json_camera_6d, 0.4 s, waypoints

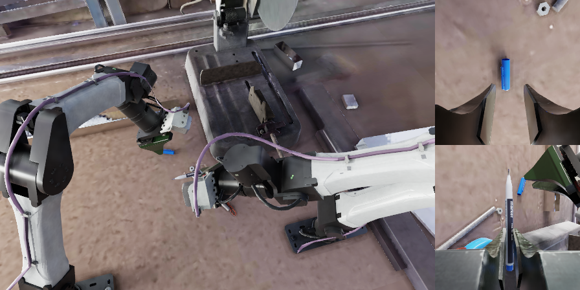R -33 69 673, -80 3 59, -19 -96 -21, 9. L -158 1 797, 48 54 69, -12 82 -56, 36. Camera 717, 0 -54 -84
{"right": {"position": [-0.033, 0.069, 0.673], "rotation": [-0.564, 0.285, -0.775, -0.190, -0.958, -0.214], "gripper": 0.009}, "left": {"position": [-0.158, 0.001, 0.797], "rotation": [0.870, -0.191, -0.455, -0.116, 0.818, -0.564], "gripper": 0.036}}

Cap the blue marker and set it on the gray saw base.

{"right": {"position": [-0.033, 0.069, 0.673], "rotation": [-0.563, 0.285, -0.776, -0.189, -0.958, -0.214], "gripper": 0.000}, "left": {"position": [-0.155, 0.006, 0.813], "rotation": [0.867, -0.195, -0.458, -0.107, 0.825, -0.555], "gripper": 0.036}}
